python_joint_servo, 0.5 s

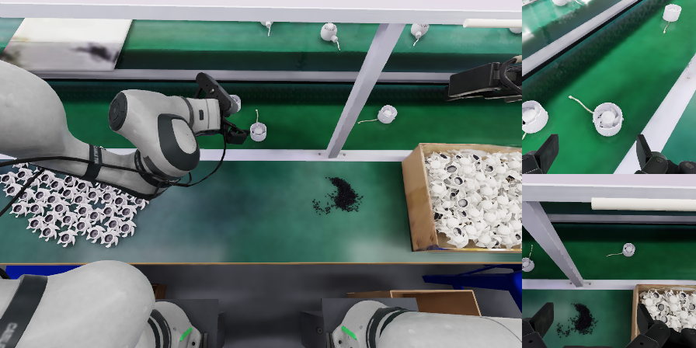R joints -3 -65 -9 -162 -5 128 -6, 353 -305 415, 52 -1 -86, -2 -100 -1, 89. L joints -120 -47 116 -151 -4 199 70, 527 76 98, 45 -55 -71, -78 -62 -1, 84. Camera 76 27 720, 43 -2 -90, -1 -100 2
right.servo_j([-0.048, -1.135, -0.162, -2.831, -0.094, 2.235, -0.109])
right.gripper.move(0.089)
left.servo_j([-2.087, -0.826, 2.027, -2.629, -0.077, 3.468, 1.227])
left.gripper.move(0.084)

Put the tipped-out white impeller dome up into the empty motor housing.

left.servo_j([-2.032, -0.773, 1.999, -2.675, -0.076, 3.427, 1.217])
left.gripper.move(0.089)
